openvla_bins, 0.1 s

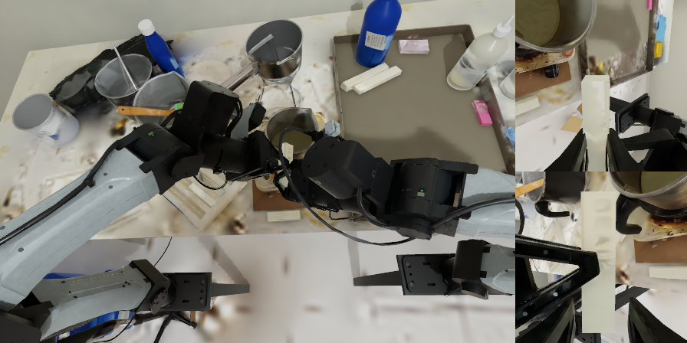R 57 20 521, -53 -6 85, 81 27 52, 42. L 42 -14 534, 79 12 60, 61 -24 -76, 17. Camera 727, -14 -38 -92

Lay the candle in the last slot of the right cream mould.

132 129 123 128 129 124 110 128 128 128 128 128 128 12
